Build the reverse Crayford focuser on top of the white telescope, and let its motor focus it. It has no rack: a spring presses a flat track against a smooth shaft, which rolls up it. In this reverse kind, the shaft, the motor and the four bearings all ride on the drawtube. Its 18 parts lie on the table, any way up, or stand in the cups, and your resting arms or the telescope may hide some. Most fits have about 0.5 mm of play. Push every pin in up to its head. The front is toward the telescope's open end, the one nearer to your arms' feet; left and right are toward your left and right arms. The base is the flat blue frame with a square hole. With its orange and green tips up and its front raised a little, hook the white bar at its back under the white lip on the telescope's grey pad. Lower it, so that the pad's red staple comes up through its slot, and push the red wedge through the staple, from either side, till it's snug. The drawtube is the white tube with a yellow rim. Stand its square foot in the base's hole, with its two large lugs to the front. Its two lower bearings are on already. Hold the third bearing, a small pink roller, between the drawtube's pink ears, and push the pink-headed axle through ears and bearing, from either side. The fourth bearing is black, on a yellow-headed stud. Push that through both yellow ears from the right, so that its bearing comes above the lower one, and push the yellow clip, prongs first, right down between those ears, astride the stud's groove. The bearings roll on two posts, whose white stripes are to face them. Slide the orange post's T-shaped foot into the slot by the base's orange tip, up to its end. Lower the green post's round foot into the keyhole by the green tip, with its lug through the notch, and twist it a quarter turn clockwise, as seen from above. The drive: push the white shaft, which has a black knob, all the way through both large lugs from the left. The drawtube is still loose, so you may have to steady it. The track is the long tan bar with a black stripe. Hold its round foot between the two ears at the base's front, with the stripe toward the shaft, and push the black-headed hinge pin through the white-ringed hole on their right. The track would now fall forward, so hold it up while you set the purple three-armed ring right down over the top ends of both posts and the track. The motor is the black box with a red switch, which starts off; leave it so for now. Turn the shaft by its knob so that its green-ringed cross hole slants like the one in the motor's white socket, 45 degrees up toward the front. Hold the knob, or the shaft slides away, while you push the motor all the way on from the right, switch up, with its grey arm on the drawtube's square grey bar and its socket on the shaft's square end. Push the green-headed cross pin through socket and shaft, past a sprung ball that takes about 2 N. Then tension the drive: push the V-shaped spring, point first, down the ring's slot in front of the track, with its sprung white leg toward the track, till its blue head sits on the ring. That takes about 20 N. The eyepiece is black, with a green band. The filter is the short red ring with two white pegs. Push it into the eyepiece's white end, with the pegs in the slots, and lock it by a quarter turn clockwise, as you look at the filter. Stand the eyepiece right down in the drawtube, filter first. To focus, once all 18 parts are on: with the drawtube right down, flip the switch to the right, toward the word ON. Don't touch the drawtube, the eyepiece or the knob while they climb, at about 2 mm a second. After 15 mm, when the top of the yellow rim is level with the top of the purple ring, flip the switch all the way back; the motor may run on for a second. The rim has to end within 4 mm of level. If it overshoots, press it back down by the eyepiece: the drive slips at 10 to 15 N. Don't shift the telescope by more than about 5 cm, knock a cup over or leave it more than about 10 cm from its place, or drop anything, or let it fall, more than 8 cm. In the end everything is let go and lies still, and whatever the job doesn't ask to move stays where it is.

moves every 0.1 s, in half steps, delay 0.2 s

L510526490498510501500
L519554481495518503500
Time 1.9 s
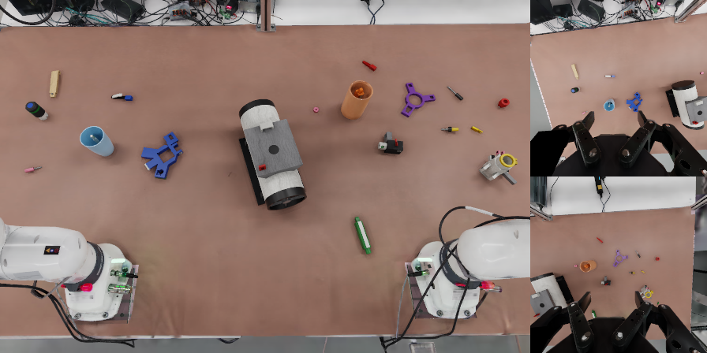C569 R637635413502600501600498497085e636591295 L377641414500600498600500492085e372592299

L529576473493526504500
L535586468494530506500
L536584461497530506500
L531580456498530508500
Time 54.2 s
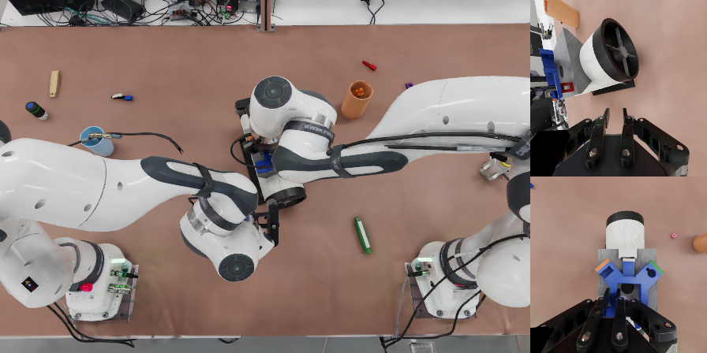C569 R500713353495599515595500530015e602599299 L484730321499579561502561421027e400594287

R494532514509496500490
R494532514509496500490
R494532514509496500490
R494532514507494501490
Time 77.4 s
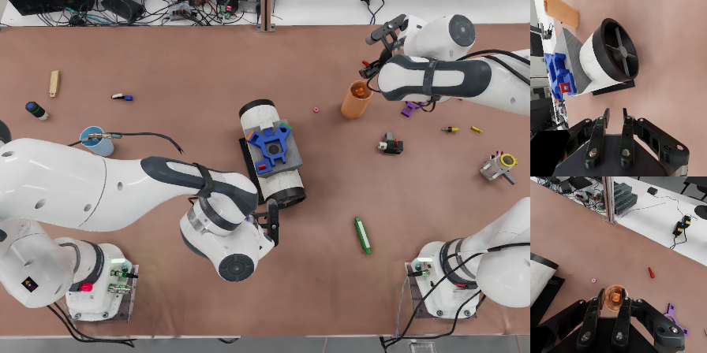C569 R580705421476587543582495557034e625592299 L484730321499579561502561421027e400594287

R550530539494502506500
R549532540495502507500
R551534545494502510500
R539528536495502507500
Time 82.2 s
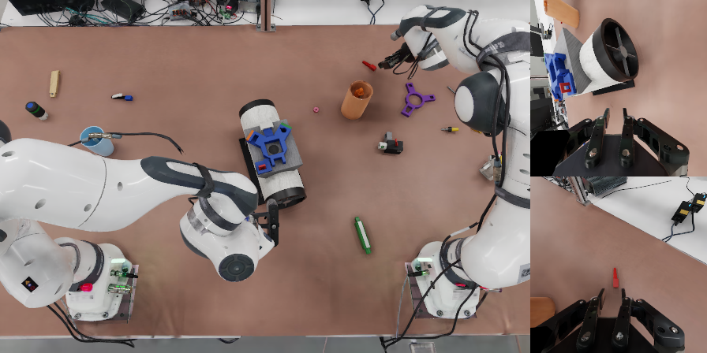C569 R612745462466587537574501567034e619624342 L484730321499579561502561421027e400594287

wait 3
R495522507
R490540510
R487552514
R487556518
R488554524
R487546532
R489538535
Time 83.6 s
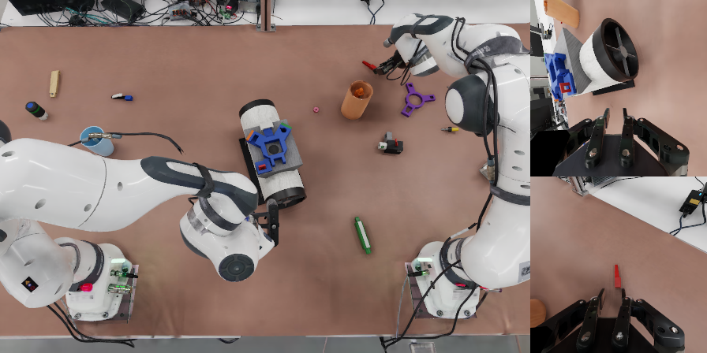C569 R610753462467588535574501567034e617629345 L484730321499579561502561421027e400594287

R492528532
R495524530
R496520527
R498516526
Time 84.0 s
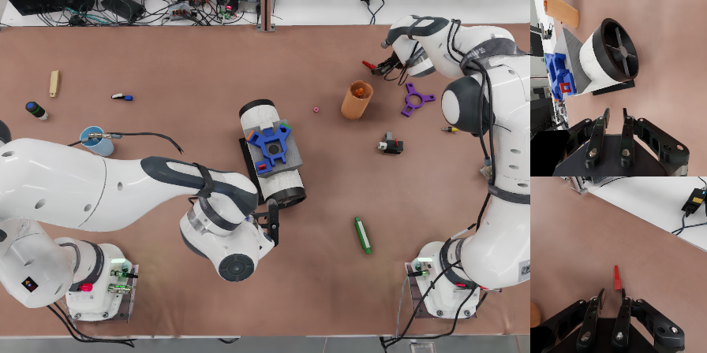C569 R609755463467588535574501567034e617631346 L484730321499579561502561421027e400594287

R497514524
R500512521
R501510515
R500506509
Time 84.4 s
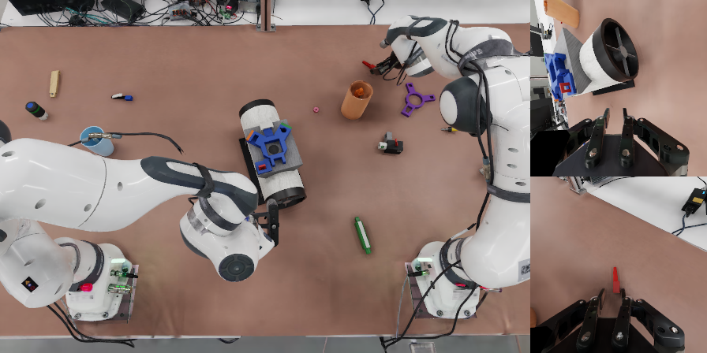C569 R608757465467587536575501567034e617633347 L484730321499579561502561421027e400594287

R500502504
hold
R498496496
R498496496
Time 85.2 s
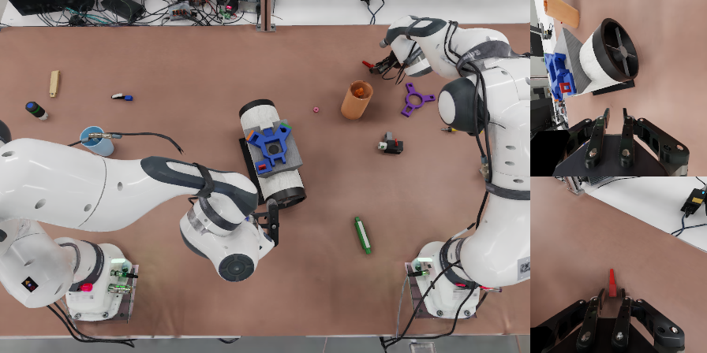C569 R609758467466587537574500567034e617635348 L484730321499579561502561421027e400594287

R500496496
R500496496
R499496494
R501494493
R501494493
R501496493
R501496493
R500498491
R500498491
R501500493
R500500496
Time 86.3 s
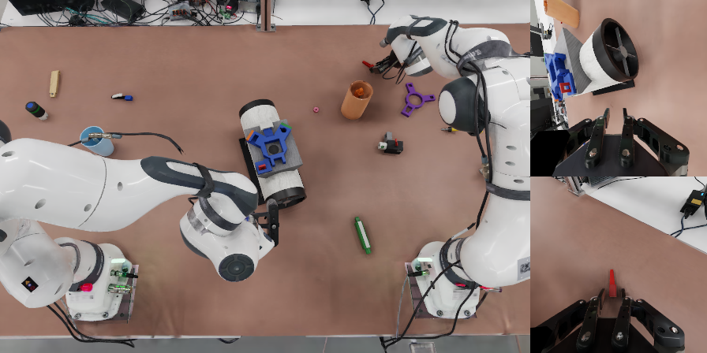C569 R609758467466586537574500567034e618635348 L484730321499579561502561421027e400594287

hold
hold
R498500501502500499467
R498500501502500499467
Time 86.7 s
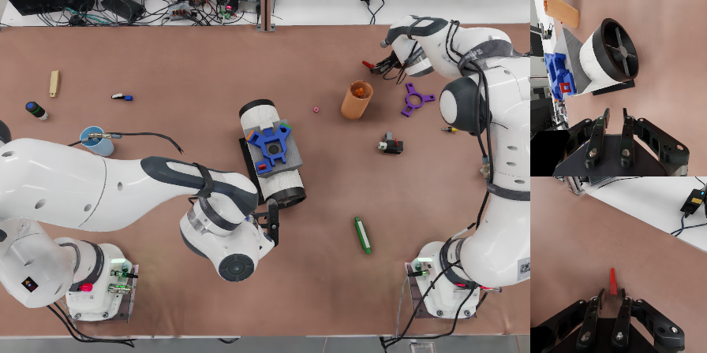C569 R609757466466587537575501567034e618634348 L484730321499579561502561421027e400594287

R498500501502500499467
R500500500500500500482
R500500500500500500486
R500500500500500500486
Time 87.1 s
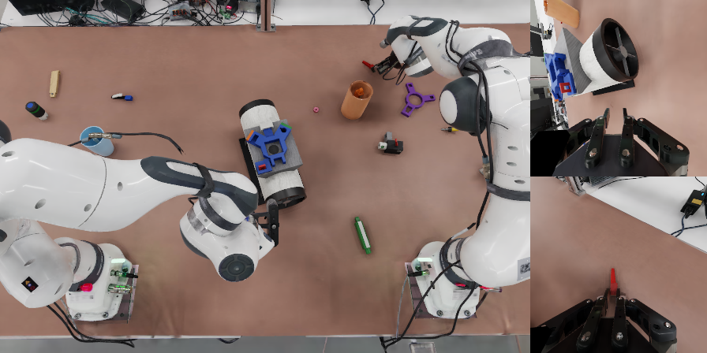C569 R609757466466587537574500567015e617634348 L484730321499579561502561421027e400594287

R500500500500500500486
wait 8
L490488503492490493500
L481476508485478485500
L475462516479470477500
L469446526479468473500
L456436533479466470500
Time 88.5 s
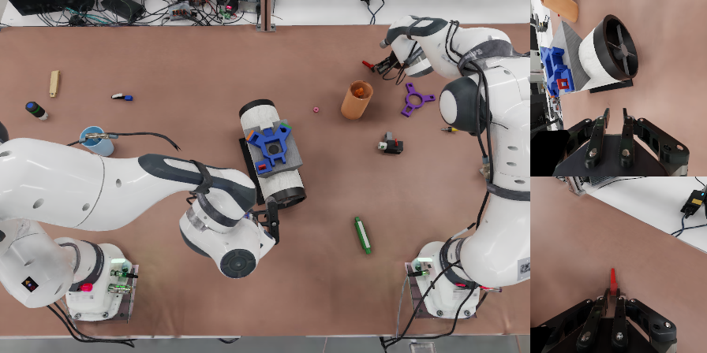C569 R609757466466587537574500567015e617634348 L483730320497582557509557418027e399593286

L449432532479466470500
L444430530482466471500
L442428531482466471500
L440428532482466471500
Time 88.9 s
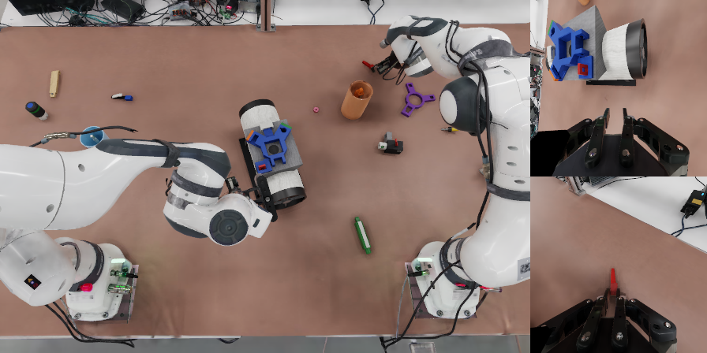C569 R609757466466587537574500567015e617634348 L479723323498590543532542415027e389590279

L440428532482464471500
L440428528482464471500
L441428525482464471500
L440428523483466473500
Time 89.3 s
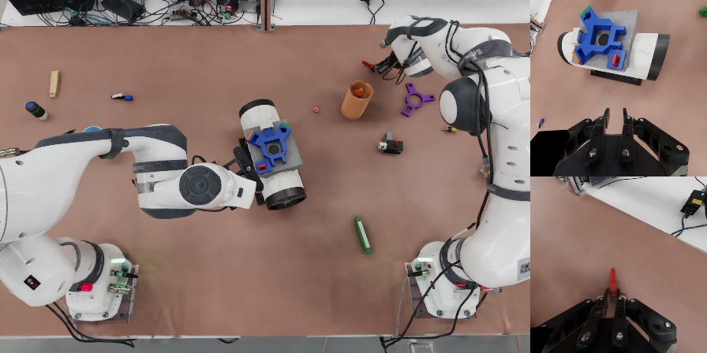C569 R609757466466586537574500567015e617634348 L472713328503595532553525419027e377589268

L437430522481466474500
L434430522480464475500
L436430521478464476500
L437430518478464476500
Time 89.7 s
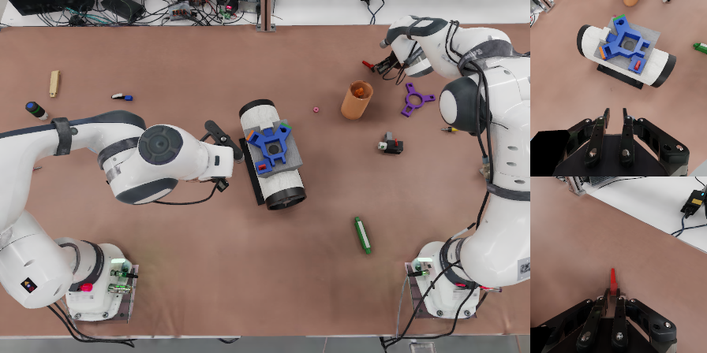C569 R609757466466586537574500567015e617634348 L465701333514597521572505431027e365590261

L439430517478464476500
L441432516477464474500
L441434516477464474500
L443438517477464474500
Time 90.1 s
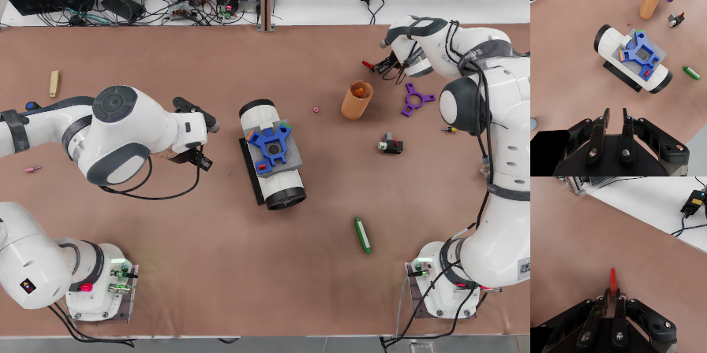C569 R609757466466586537574500567015e617634348 L458692337522597513582489444027e356592257

L443440517477464474500
L444442519478462476500
L447444519476462477500
L449446518476460477500
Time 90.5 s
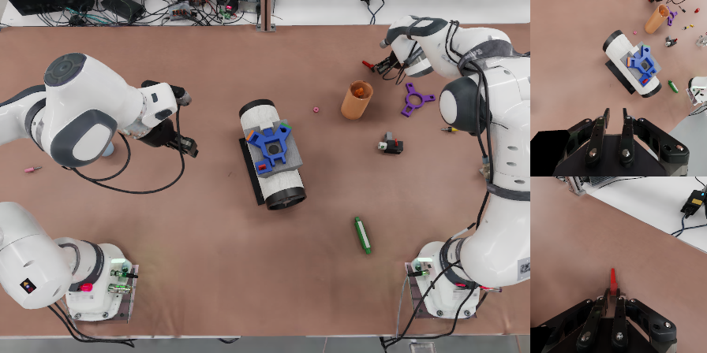C569 R609757466466586537574500567015e617634348 L451682340535593505588469464027e347595252

L453446518476458477500
L458448518475456475500
L459450517473456476500
L470464512483468484500
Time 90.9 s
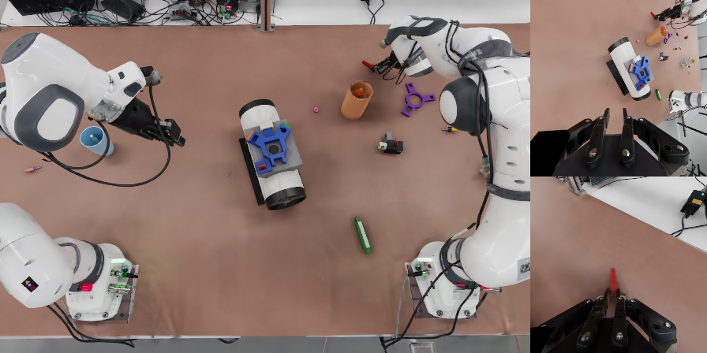C569 R609757466466586537574500567015e617634348 L446675342545589501588455482027e343598249

L478478505489480492500
L487488500495488498500
L490494498496490500500
L491496500498492501500
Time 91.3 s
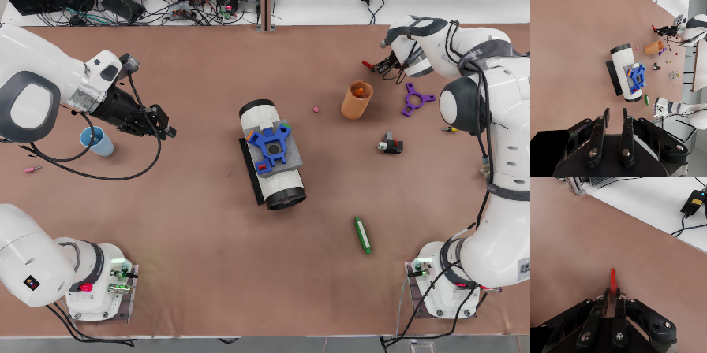C569 R609757466466586537574500567015e617634348 L442670344553585499585447498027e341600246

L489496501498492501500
L491496500498494501500
L493498499
L496498500
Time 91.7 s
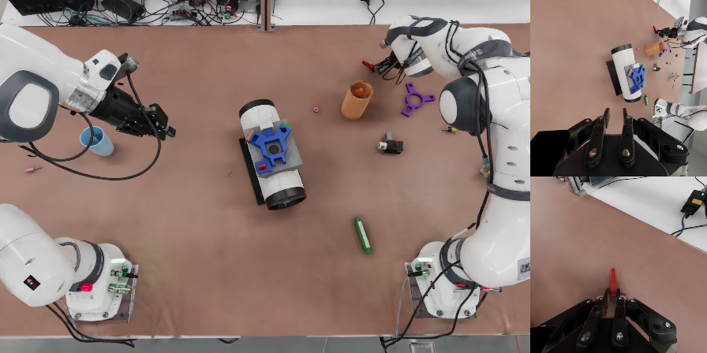C569 R609757466466586537574500567015e617634348 L442670344553585499585447500027e341600246

hold
hold
hold
hold
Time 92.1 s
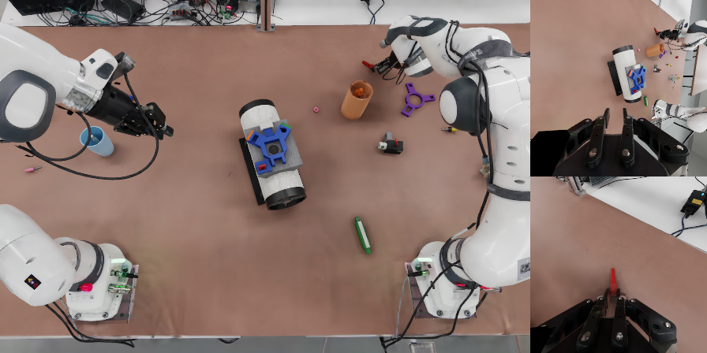C569 R609757466466586537574500567015e617634348 L441669344553585500585447502027e341601245

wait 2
R504468498498498501490
R507436496
R527396483489488501490
R544370467480480501490
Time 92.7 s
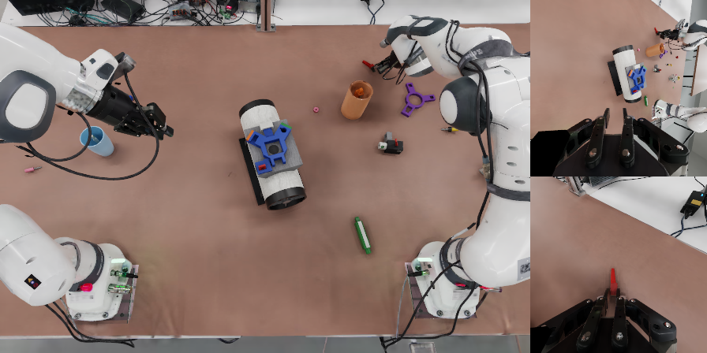C569 R609756466466586538574500567015e618633347 L441669344553585500585447502027e341601244

R559354453473476501490
R565352443470476500490
R562360433467476497490
R556370427465476494490
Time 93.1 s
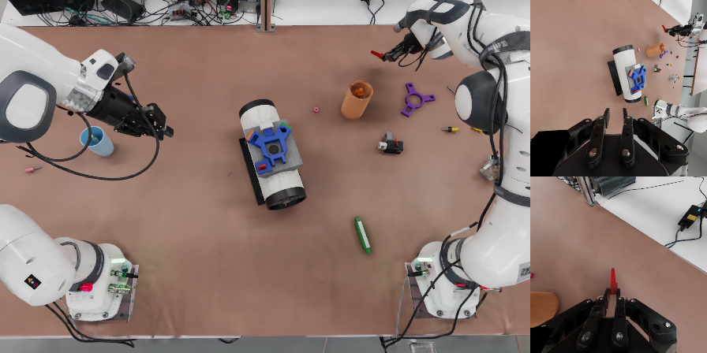C569 R614737464462588528566505575015e621624342 L441670344553585500585447502027e341601244

R551378422467476488490
R547382423466476484490
R540386417466478479490
R537388412467480477490
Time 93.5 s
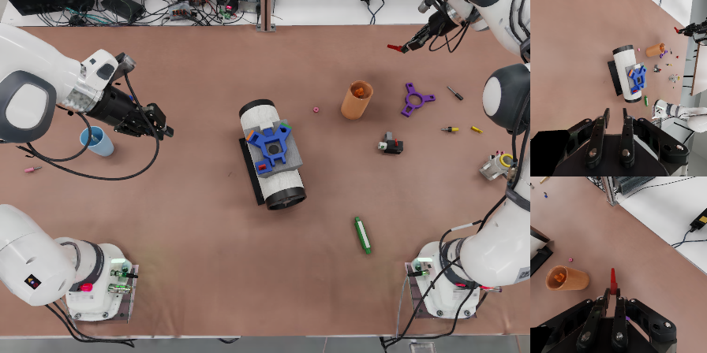C569 R621713451460591506553518583015e627613335 L441670344553585500585447502027e341601244

R531392406469480471490
R528396399470482466490
R518400390474482460490
R511404385477484458490
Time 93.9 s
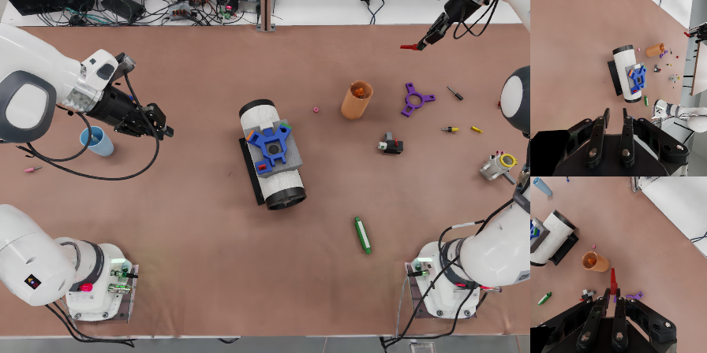C569 R623698438466594489544526586015e628608329 L441670344553585500585447502027e341601244

R503410378480486454490
R499418371482488453490
R498434381488492456490
R498446394493494461490
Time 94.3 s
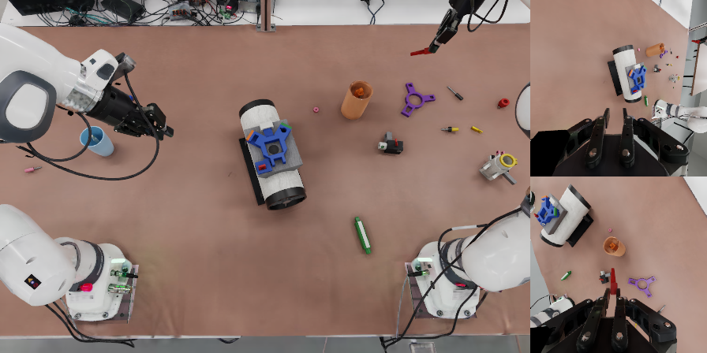C569 R621681418488596474537529588015e627600318 L441670344553585500585447502027e341601244

R501456404496496463490
R509470432497498470490
R506472435499500469490
R504470435502500465490
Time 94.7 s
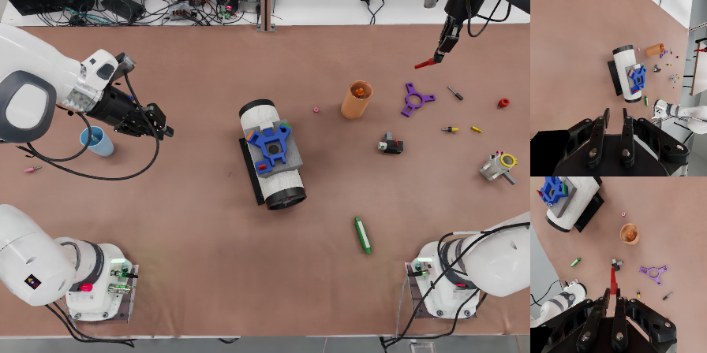C569 R618674404501595470535528589015e628595307 L441670344553585500585447502027e341601244

R497466427503498462490
R499470444505500468490
R496468441508500468490
R498468437509500466490
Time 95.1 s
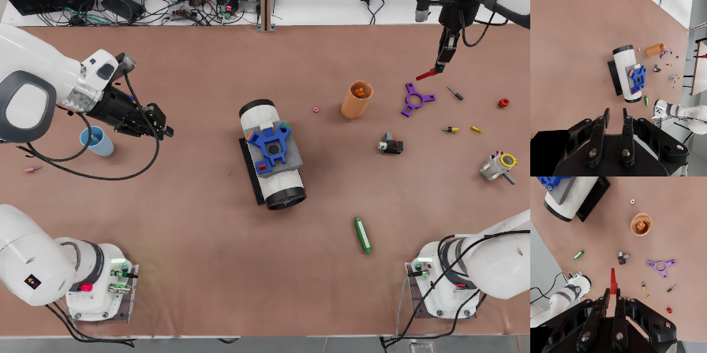C569 R613671392515594468534526590015e630592299 L441670344553585500585447502027e341601244

R494468430511498462490
R498472446513500468490
R491474446514500467490
R493474445516500466490
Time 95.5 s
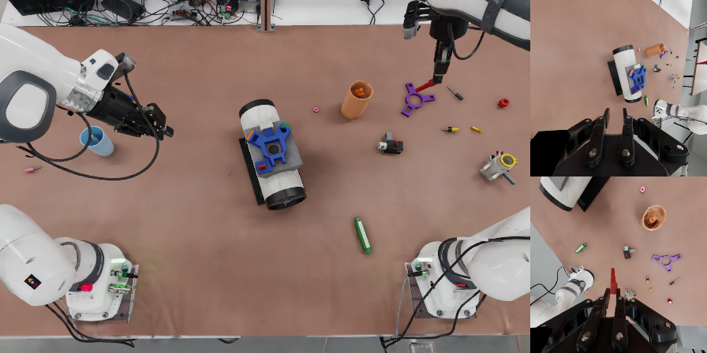C569 R610668382525592469533522592015e632590293 L441670344553585500585447502027e341601244

R488472439519500463490
R492476455518500470490
R487476455520500469490
R486476453523500467490
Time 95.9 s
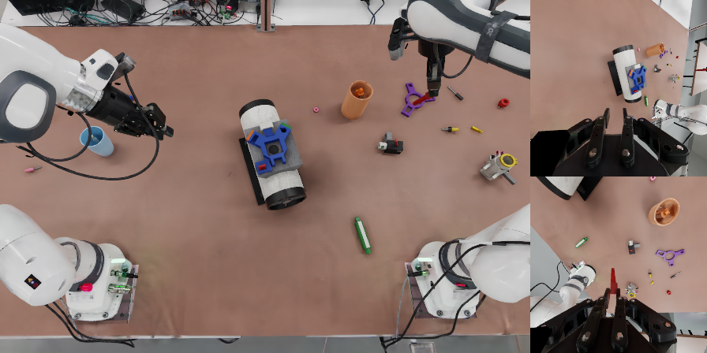C569 R604666371537589473532515593015e634589286 L441670344553585500585447502027e341601244

R481478447525500466490
R486480462523500472490
R480480463526500472490
R478482464530500471490
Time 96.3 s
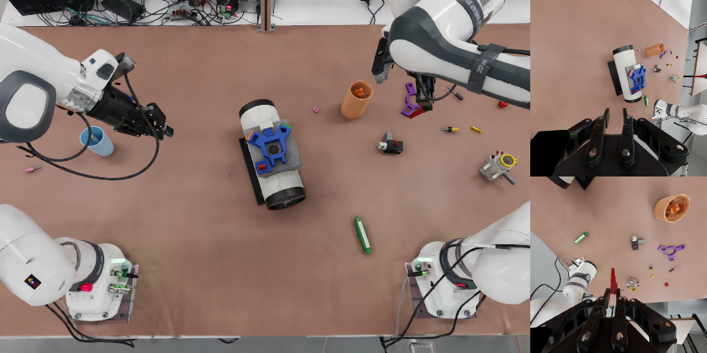C569 R598665359549585479530506595015e635589281 L441670344553585500585447502027e341601244

R470482457532500467490
R478482471529500473490
R471484472531498474490
R467486472534498475490
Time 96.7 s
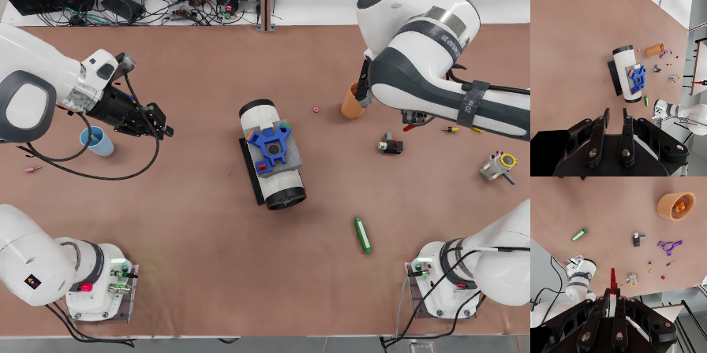C569 R593665350557581486528497596015e635589278 L441670344553585500585447502027e341601244

R461488464538498473490
R468488479533498478490
R460492481533498478490
R453494484536498478490
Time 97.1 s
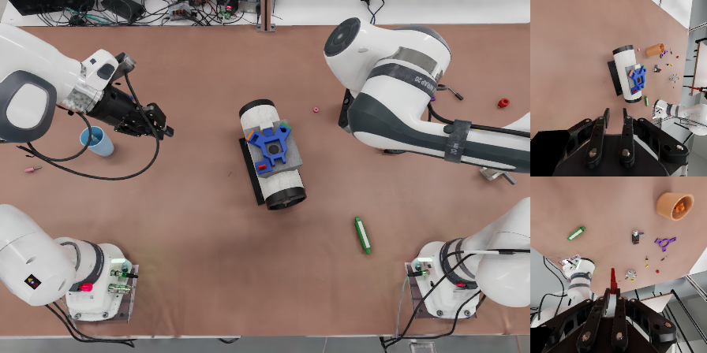C569 R586666341565576496524485596015e633589277 L441670344553585500585447502027e341601245

R441498479540498477490
R451498492534500479490
R442504493536498478490
R434506495539498479490
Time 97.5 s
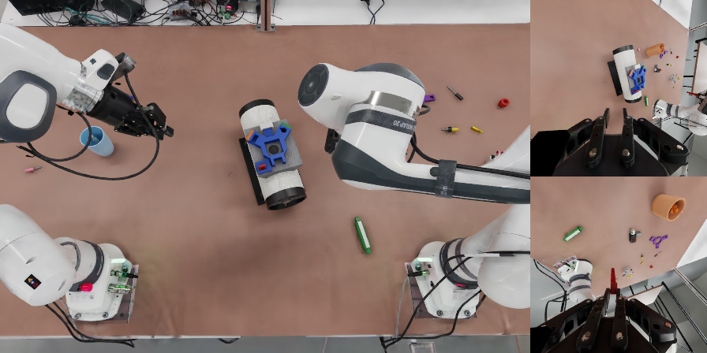C569 R579667331572569508518471594015e630589276 L441670344553585500585447502027e341601245

R420508491541498480490
R430502501534498484490
R423504500535498486490
R417508501539498488490
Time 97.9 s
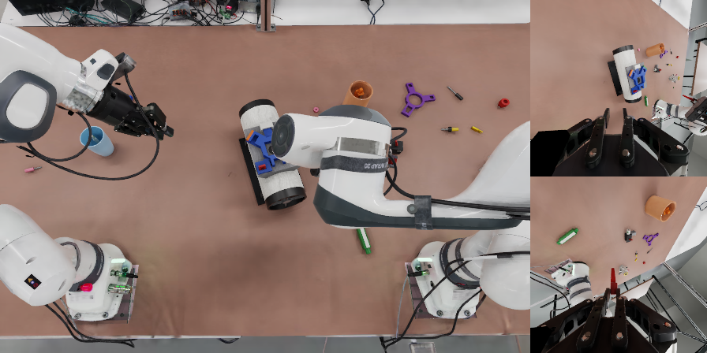C569 R573670326576562517513459590015e624589277 L441670344553585500585447502027e341601245

R408512497544498488490
R397520494548496488490
R391526495548494488490
R390530498546494489490
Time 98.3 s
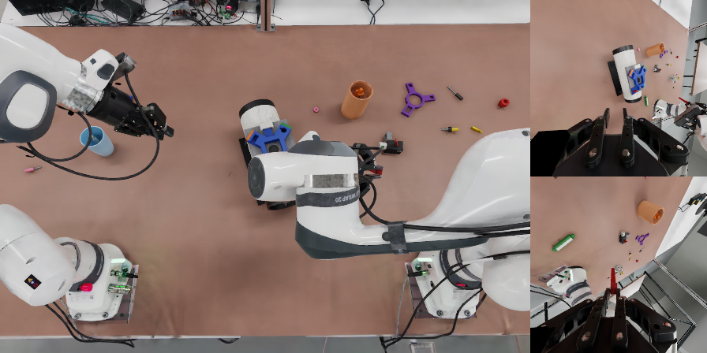C569 R564674320579553529507444583015e613592281 L441670344553585500585447502027e341601245

R387536501548496492490
R386540504549496494490
R387540506548496497490
R388544508546496498490
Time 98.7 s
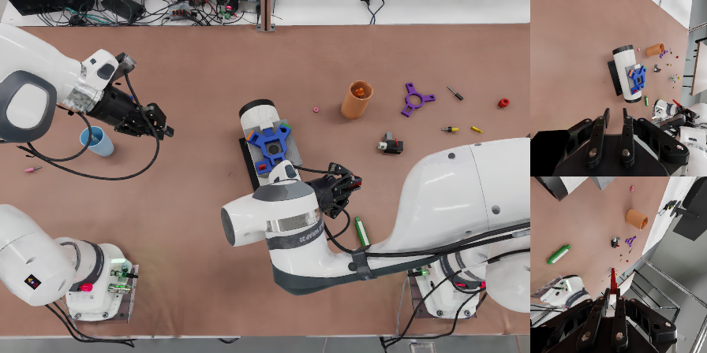C569 R553680316580542542500429571015e599598284 L441670344553585500585447502027e341601245

R387546509547494500490
R388546512547494502490
R388550515548494504490
R390554518548496506490
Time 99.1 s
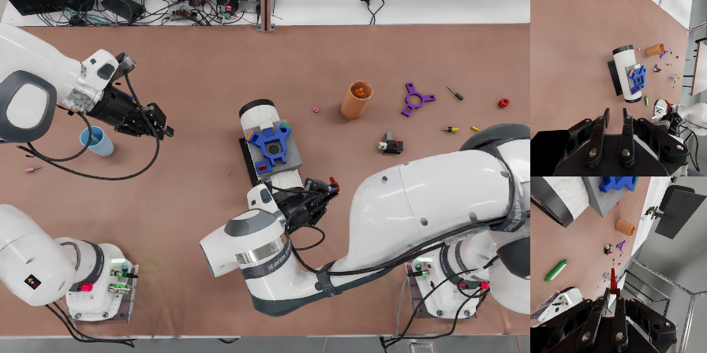C569 R542686315579533552495419559015e586606285 L441670344553585500585447502027e341601245

R393556521547496507490
R395560524548496508490
R396562526549496510490
R403556527546496509490
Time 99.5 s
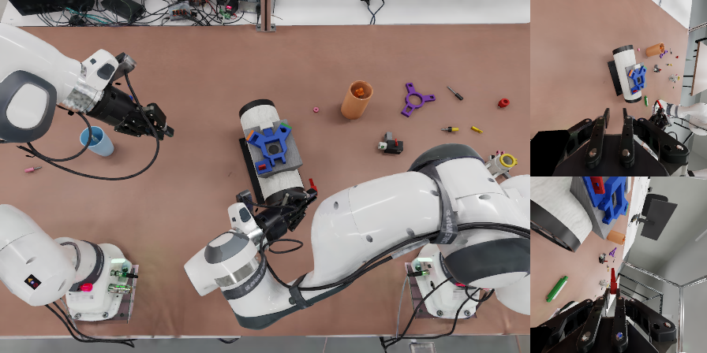C569 R530694315576523561492410543015e573618283 L441670344553585500585447502027e341601245

R404558529545496512490
R410556530543496513490
R416552529541496512490
R435538526533498512490
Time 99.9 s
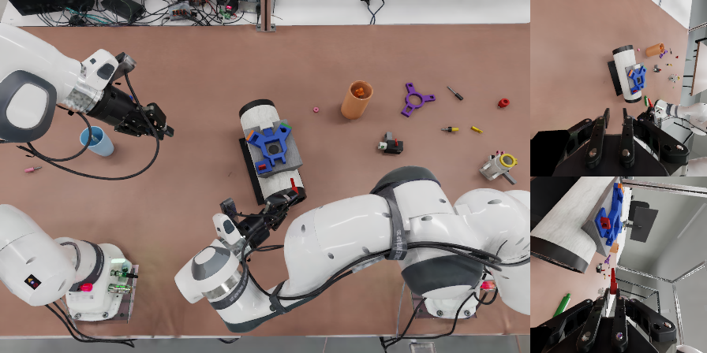C569 R517703317572513568493404526015e563634279 L441670344553585500585447502027e341601245

R444532523531498511490
R449526523529498512490
R453522523529498512490
R457520521526498511490
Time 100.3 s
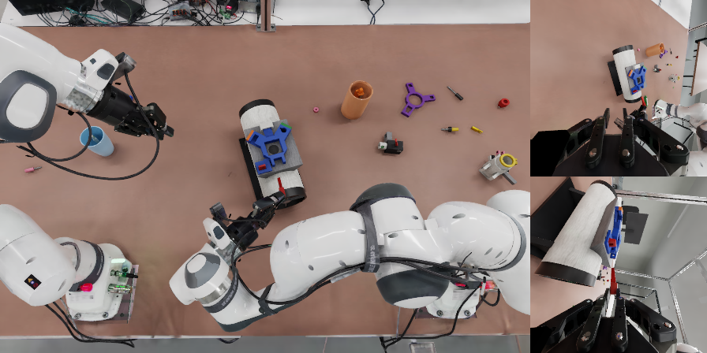C569 R511709319570507571494402516015e558645276 L441670344553585500585447502027e341601245

R461518521525498509490
R465516519524500510490
R467514520524500510490
R469512519523498508490
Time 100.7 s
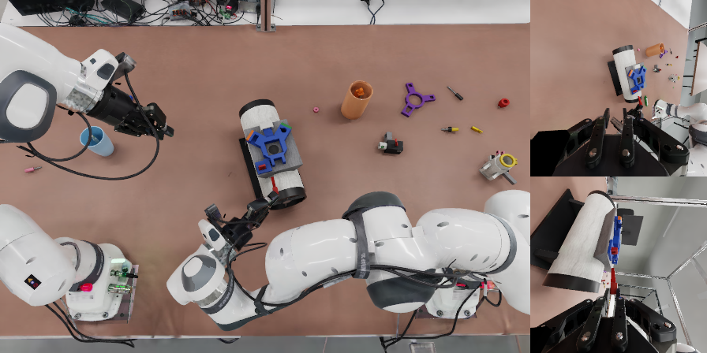C569 R507712320569505572495401511015e556652274 L441670344553585500585447502027e341601245

R470512521523498508490
R474510519520498507490
R479506516517500507490
R483502516514500506490
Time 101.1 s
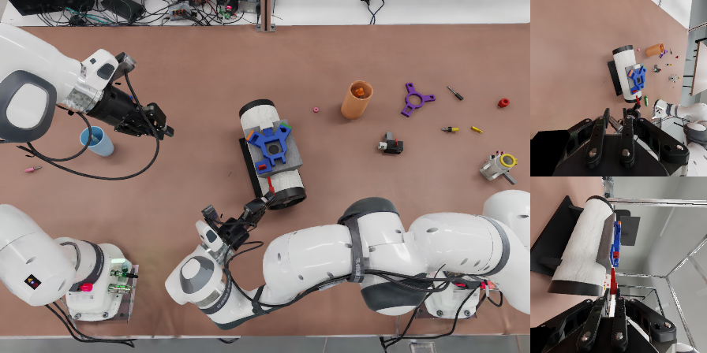C569 R505714320569503573497400507015e555656273 L441670344553585500585447502027e341601245

R485498515514500506490
R486496517514500506490
R486496517514500506490
R489500513512500505490
